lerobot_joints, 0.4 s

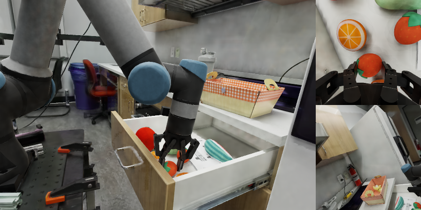R joints -203 -69 126 -138 -95 -100, 440 -67 79, -17 -2 -98, 96 -22 -16, 44. Camera 223 -466 388, 37 89 -27, 93 -37 5
{"j1.pos": -203.3, "j2.pos": -68.8, "j3.pos": 125.5, "j4.pos": -138.0, "j5.pos": -95.0, "j6.pos": -100.5, "grip.pos": 52}

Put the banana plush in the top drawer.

{"j1.pos": -202.5, "j2.pos": -73.7, "j3.pos": 121.7, "j4.pos": -129.1, "j5.pos": -94.8, "j6.pos": -99.2, "grip.pos": 93}
